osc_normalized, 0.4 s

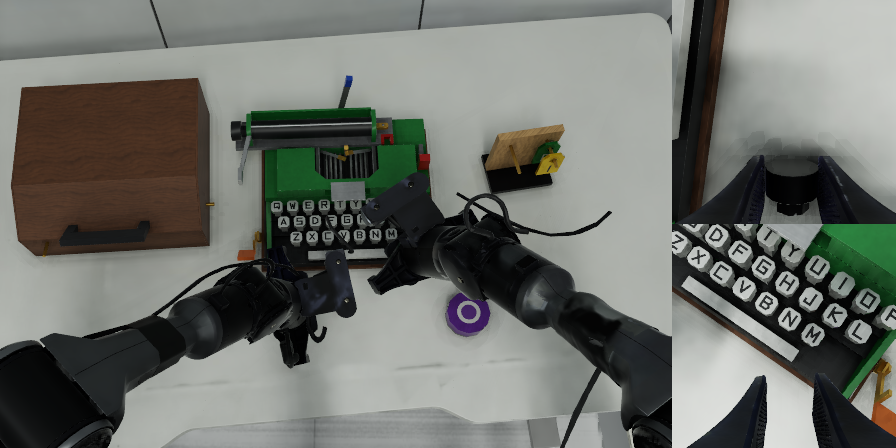R 320 -118 97, 36 23 -90, 54 -84 0, 22. L 276 9 21, 23 -21 -95, -97 -15 -20, 26. Camera 23 -17 946, 37 -2 -93, -7 -100 0

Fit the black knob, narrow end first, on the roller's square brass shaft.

[0.000, 0.000, 0.000, 0.000, 0.000, 0.000, 0.58, 0.000, 0.000, 0.000, 0.000, 0.000, 0.000, 0.64]
